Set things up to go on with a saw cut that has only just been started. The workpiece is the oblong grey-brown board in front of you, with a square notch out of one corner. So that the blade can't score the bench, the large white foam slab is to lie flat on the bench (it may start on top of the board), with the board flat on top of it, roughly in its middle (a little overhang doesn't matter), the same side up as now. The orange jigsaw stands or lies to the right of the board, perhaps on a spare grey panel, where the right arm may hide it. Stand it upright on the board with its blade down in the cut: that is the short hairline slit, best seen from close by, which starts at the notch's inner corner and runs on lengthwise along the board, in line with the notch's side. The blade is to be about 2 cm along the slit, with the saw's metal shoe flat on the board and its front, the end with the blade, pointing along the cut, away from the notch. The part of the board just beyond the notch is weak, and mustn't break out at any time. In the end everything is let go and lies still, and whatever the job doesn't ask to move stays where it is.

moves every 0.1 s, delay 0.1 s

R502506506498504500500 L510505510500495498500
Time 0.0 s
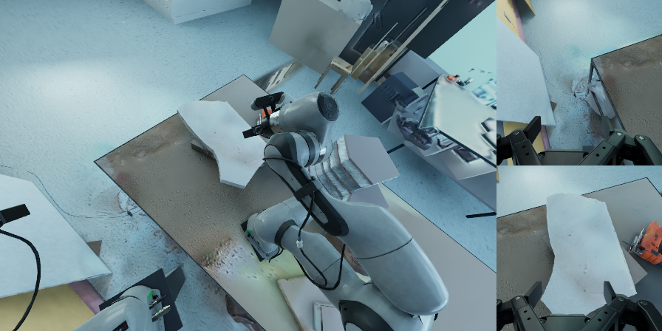C561 R539632359476587542586499552090e601589221 L384632266475588539586502551089e476588147

R504511513496508501500 L520511519500490496500
R505516519495512501500 L529516529499486495500
R504513518496510501500 L525513526500489496500
R504513521496510500500 L525513529500488495500
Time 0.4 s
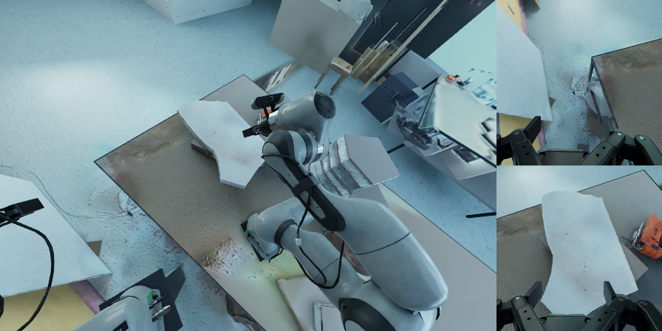C561 R541636361478589541589501546090e599586222 L389635269473589536582501558089e476587148

R504513522496511500500 L527514531501487494500
R504512524495513501500 L531515535502484493500
R503507520497510501500 L524511528501488495500
R502507521496511501500 L525511529501488495500
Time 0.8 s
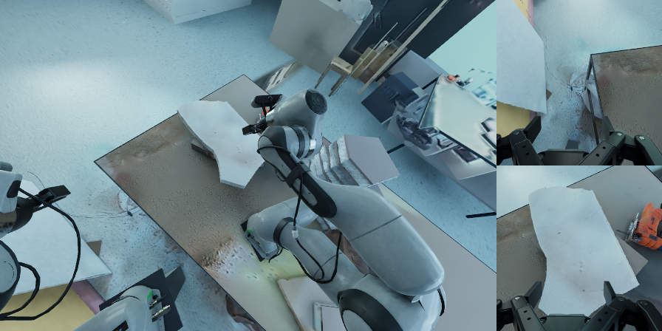C561 R542641366482590539593503537090e595581227 L397640277473591532573498568089e477583153

R502508522496512501500 L527511531501487493500
R502510524495513501500 L531512536502485493500
R501507520496510501500 L524508529501488494500
R501509522496510501500 L524509531501488494500
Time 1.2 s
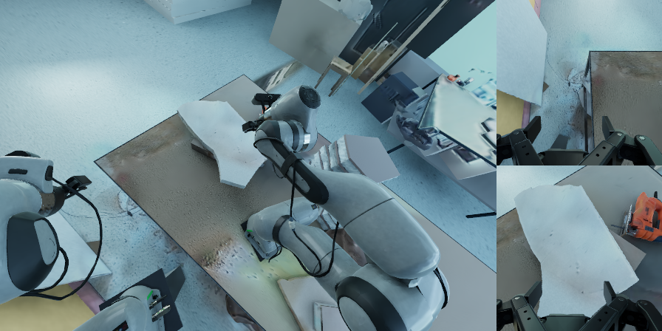C561 R544645371485592536596505527090e590576232 L404644284473592528564495577089e477580158

R501509523496511502500 L526510532501486493500
R501511525495513502500 L530512536501484493500
R500508520496510502500 L522509529501488494500
R500509522496511502500 L523510531501487494500
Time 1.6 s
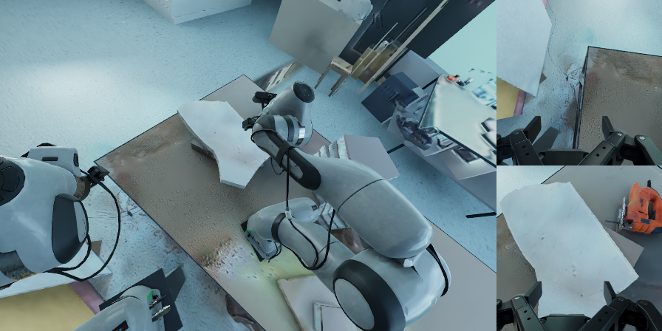C561 R546649375489594533598506517090e586571239 L412648291474593524553493585089e476576164

R500510523496512502500 L524510533501486493500
R501511525495513502500 L529512536501484492500
R499508521496510502500 L523509530501488494500
R499509522496510502500 L524510531501487494500
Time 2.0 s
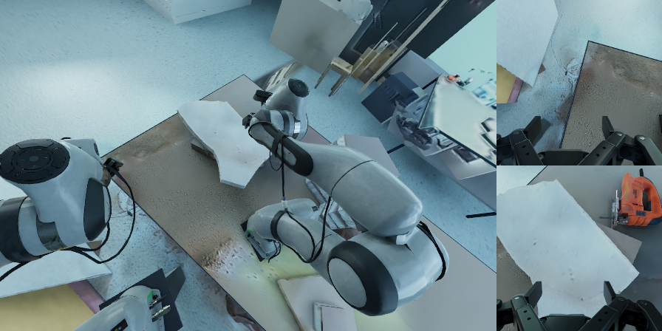C561 R547654380491595530600507506090e582567246 L420652298475595521541491591089e475572172

R500510524496512502500 L526512533501486493500
R501512526495513502500 L531514536501484492500
R500508521496510502500 L524510530501488493500
R499509523496510502500 L525511532501487493500
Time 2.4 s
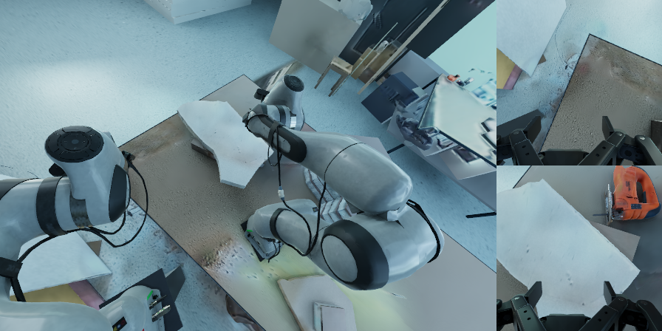C561 R549658385494596526600508495090e579564254 L427656305477596517528489595089e474569180

R499510524496512502500 L527511533501486492500
R500512526496514503500 L532513537501483492500
R499509521497510502500 L526510530501488493500
R499510522496510502500 L527511532501487493500
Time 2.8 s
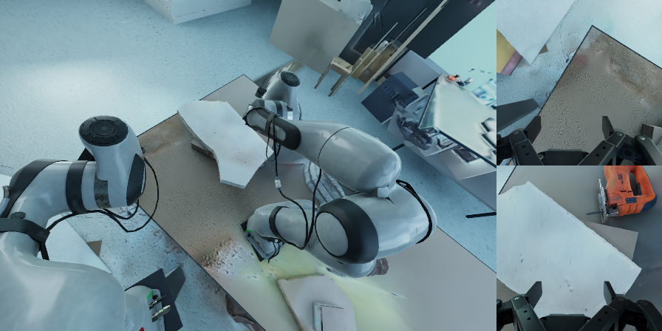C561 R550662390496597523598508484090e576562263 L435660313479597514515489598089e471567189

R500511523496511502500 L527512533501486492500
R500512526495513503500 L530513536500484492500
R500509521496510502500 L523510529500488494500
R500510522496511502500 L523510531500488494500
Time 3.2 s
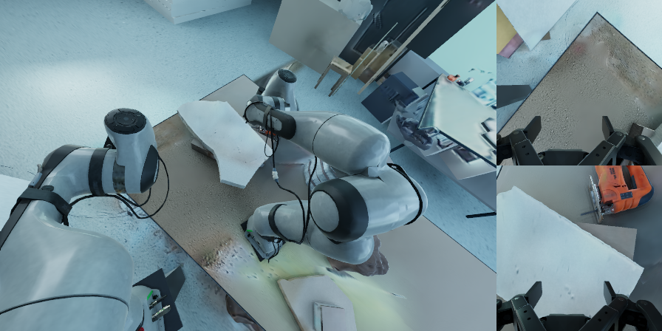C561 R551666395497598519596508474090e574561271 L443665320484598512500488599089e467565197

R500511522495512502500 L523511533500487495500
R500513524495513502500 L527513537500485494500
R499509519496510502500 L522510530500489495500
R500510520495510502500 L525510532500488494500
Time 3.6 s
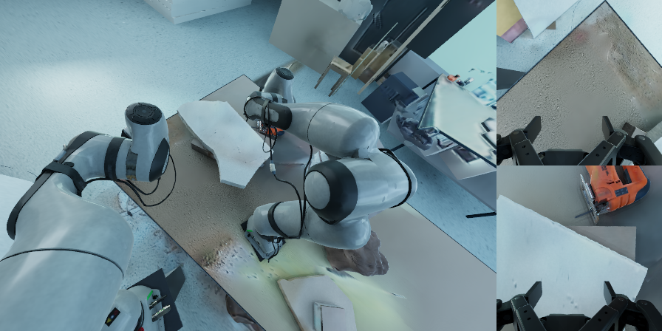C561 R552670400498599515593508463090e573561280 L450669327486599509487489598089e460564207

R500511521494511502500 L525511534500487493500
R501513522494513502500 L530513538500484492500
R500509518495510502500 L527510531500489492500
R500511519494511502500 L529512531500488490500
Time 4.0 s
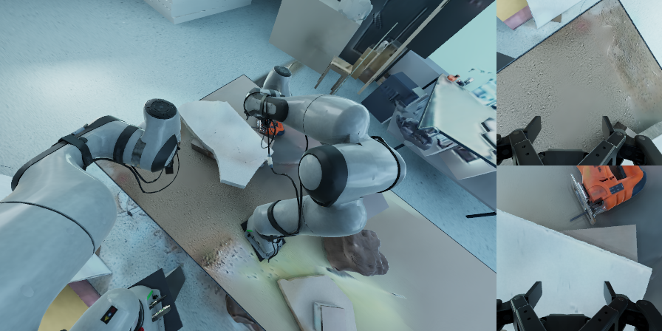C561 R554675405499599511589506454090e572562288 L457672335487599509474488596089e447564218

R501511520494512502500 L530514531499487490500
R501512523494514503500 L533515533498484492500
R500509519495510503500 L526511525498489495500
R500510519494510503500 L526512527498488496500
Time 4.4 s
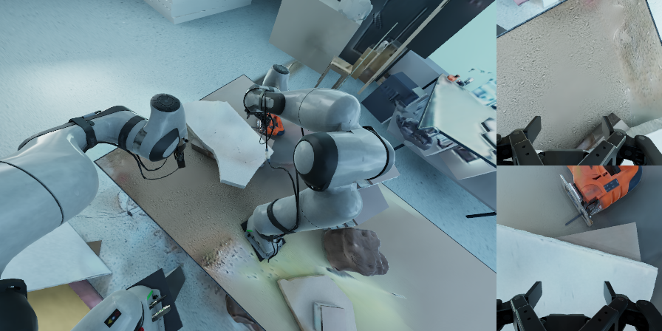C561 R555679410499600507583505444090e571564297 L465677343496600508460491591089e432569230

R501511520494512502500 L526512530499487496500
R502513522494514502500 L528513534499484496500
R501509519495510502500 L522510527499488497500
R501511519495509502500 L523512528499488497500
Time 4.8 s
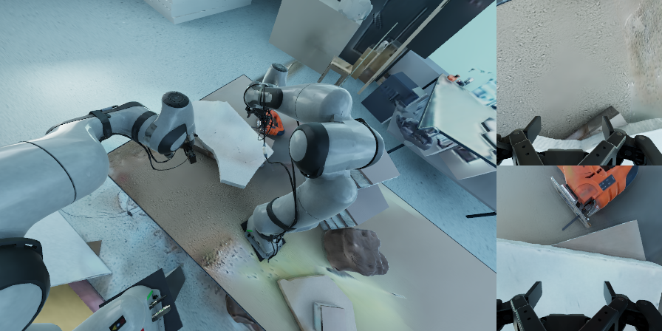C561 R556683415499600503577503436090e570566305 L474681350501600507448495585089e429575241

R502512520495509502500 L524513530499487496500e510522532
R503514522495510502500 L527515534499484496500e516523533
R501510518496508502500 L522511527499488497500
R502513520497506502500 L526514526499491496500
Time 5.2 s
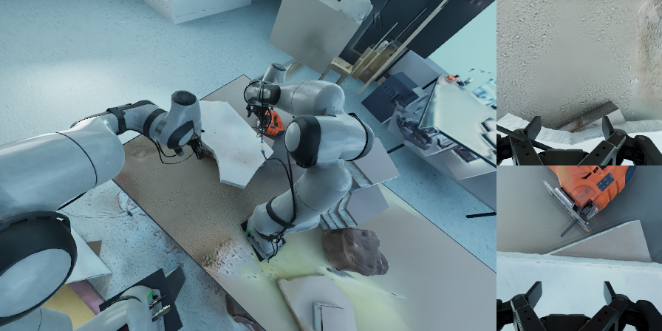C561 R557688419498600499572500430090e570569312 L480686357503600506438497578089e431580249

R502514521498505502500 L526515524499493496500
R502514520498504502500 L523517524499494497500e521519522
R501511517498504502500 L518514520500495498500e522514517
R500510516499503502500 L517513517500496498500
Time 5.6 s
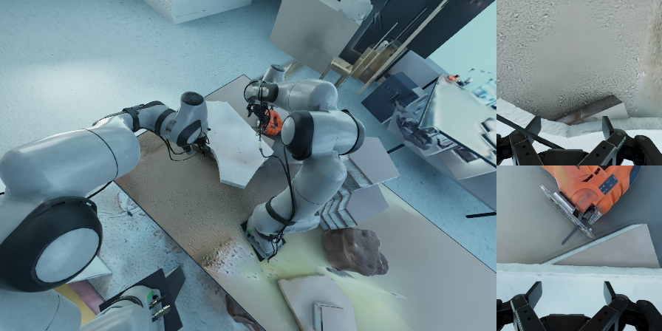C561 R558693424498600497569499428090e570573318 L486691363505600505433499574089e435586255

R500508515499503502500 L516509514
R500506514 L514507513500498498500
R500505513 L512506512500498498500e518507507
R500504511 L511506511e520506506
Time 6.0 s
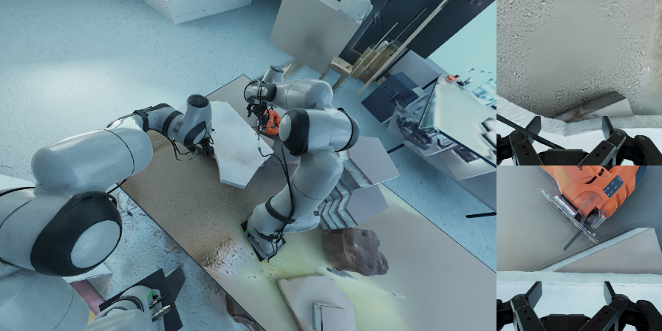C561 R559696427498600496569499427090e570576322 L489695366505600505432499574089e439589259

R500504510 L511505510
R499503510 L512503509
R499503510 L511503509
R499503510 L509503509500501497500e514505504
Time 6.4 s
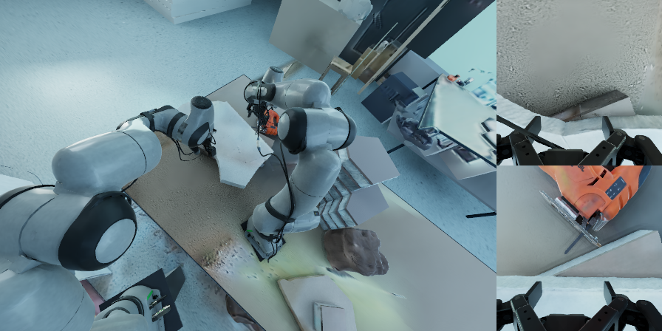C561 R560698429498600496568499427090e570577324 L491698368504600506431499572089e444590260

R499501509 L507503508500500497500e513504503
R499500507 L506501507
R499498506 L507498505
R499497505 L507496504
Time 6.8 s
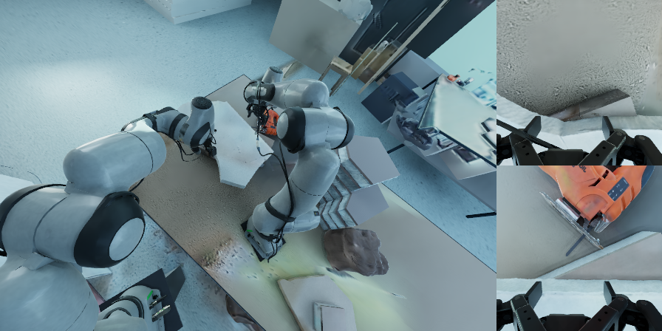C561 R560699430498600496568498427090e570578326 L491700369504600505430499572089e446591261

R499497505 L505496504
R499497505 L503497503
R499498504 L502499502
R500499503
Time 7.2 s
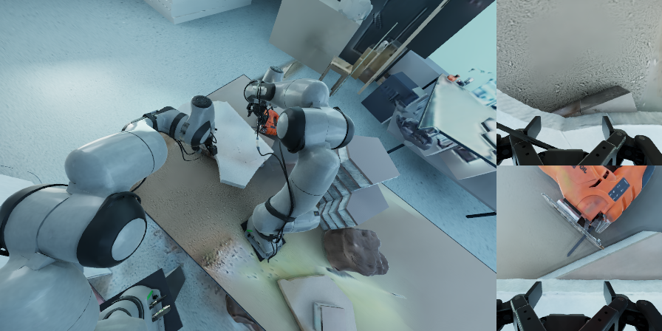C561 R559699430497600496567499426090e570578326 L492699370506600506431500572089e447591261

hold
hold
hold
hold
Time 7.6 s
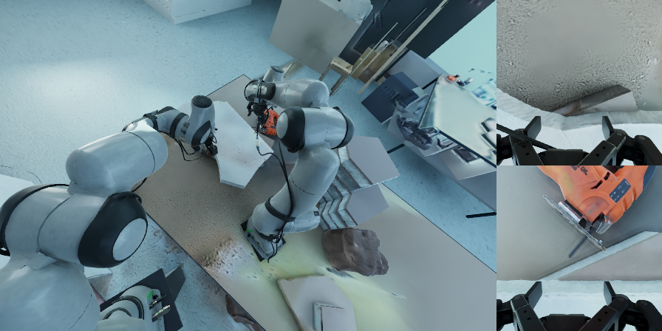C561 R560699431496600496567500425090e570578326 L493699370506600506431500572089e447591261

hold
hold
R499510499 L500511500
R499521499 L501521501
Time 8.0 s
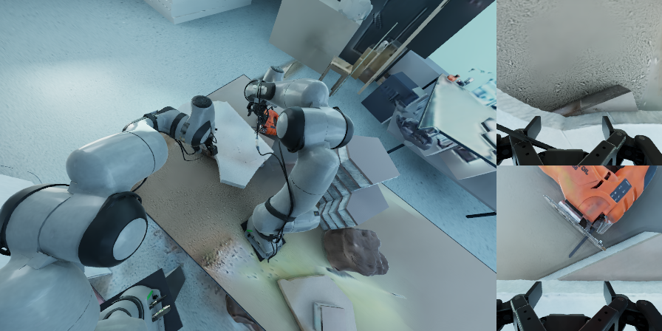C561 R559699431496600496567500426090e570579327 L493699370506600506431500572089e447591261

R499531500 L501531501
R499537502 L501536501e512513509
R497534501 L502532502e515512508
R496528500 L503526502
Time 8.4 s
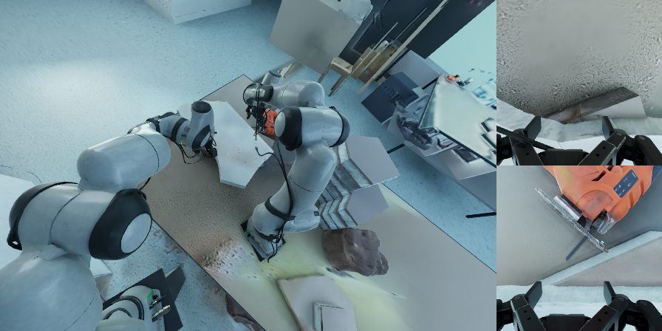C561 R559706431496600495567499426090e569581329 L493707370507600505431501572089e448594263

R493516496 L507513505
R490507494 L509504507
R487500491 L509499510e514507503
R487498488 L508498510e516508503
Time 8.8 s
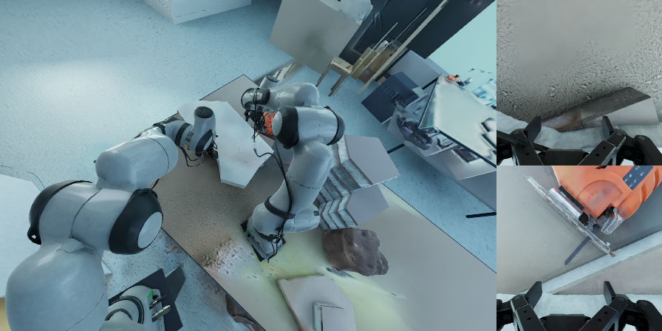C561 R558712431496600494568498426090e569584332 L495713372507600506431500573089e452597265

R486498485 L510498511
R486498482 L513499511
R484497478 L516498513
R481496475 L519497516
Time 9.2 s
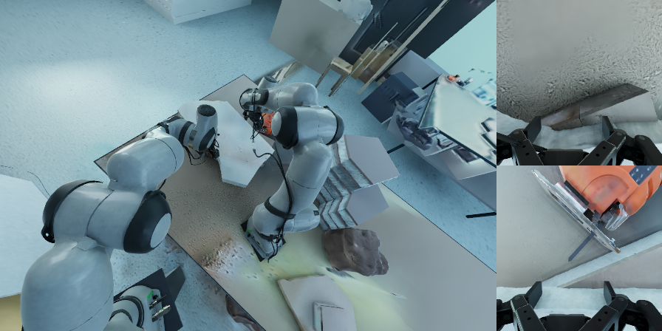C561 R557712431496600495568499427090e568583332 L496712373505600505431500572089e456599266

R481488474 L519489516e515510503
R481481474 L519482515502500498500e516505500
R477474470499500500500 L516474510503500497500
R473470465 L512467505504499497500
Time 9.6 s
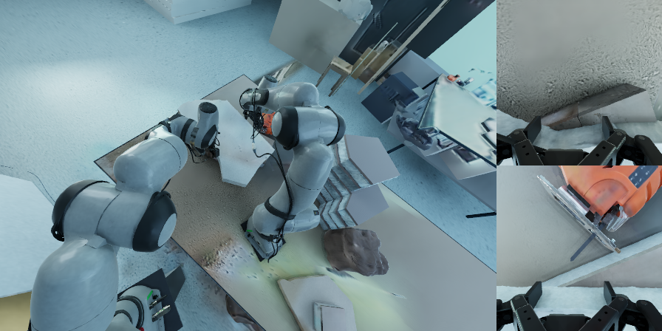C561 R556710431496600498568501427090e568582330 L495712374504600502431501572089e458600266

R462477453497499500500 L503470491504498497500
R452485443497498499500 L495474480503497496500
R455493444496498499500 L498479481503498496500
R452497441496498499500 L495483477504497496500e499466473
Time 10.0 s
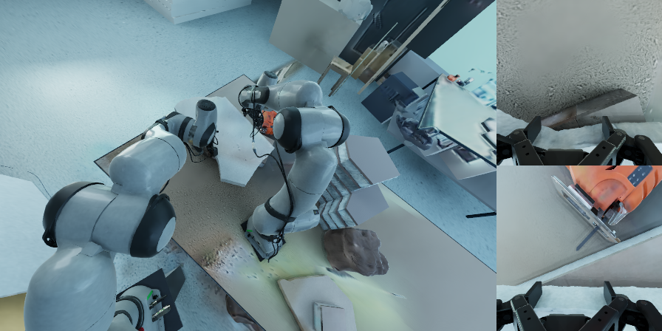C561 R552704429496600500569503428090e567579326 L492708371502600501430501571089e458596263

R451499440496497499500 L494485476506497495500e500466471
R447499437497497499500 L492486472506496496500
R456499443497498499500 L499486480506497497500
R455498442497498499500 L498484479506497497500
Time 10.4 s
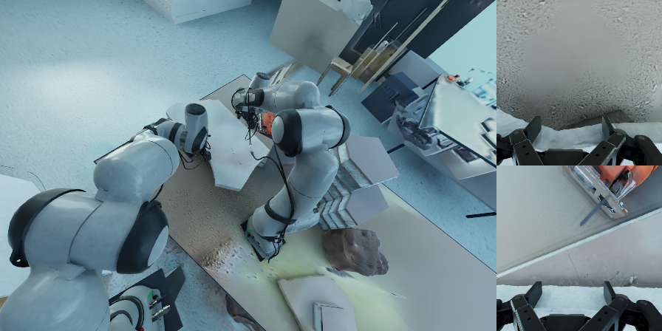C561 R542704422496600498571502430090e564576322 L484708362503600500428502569089e456588257

R455497440498498499500 L497484478506497497500
R450497437498497499500 L492484475507497497500
R458498443498498499500 L498485483506498497500
R457497441498498499500 L497484481506498496500
